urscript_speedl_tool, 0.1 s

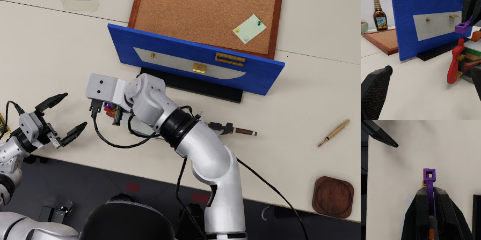R -144 810 256, -52 85 11, 18 -2 98, 8. L -249 850 255, 79 0 61, 61 1 -79, 81. Camera 940, 0 96 26, 100 0 0

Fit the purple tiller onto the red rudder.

speedl(in_tool([-0.009, -0.009, 0.010, 0.02, 0.02, 0.00]), a=5) # right
rq_move(255) # right
speedl(in_tool([0.000, 0.000, 0.000, 0.00, 0.00, 0.00]), a=5) # left
rq_move(0) # left
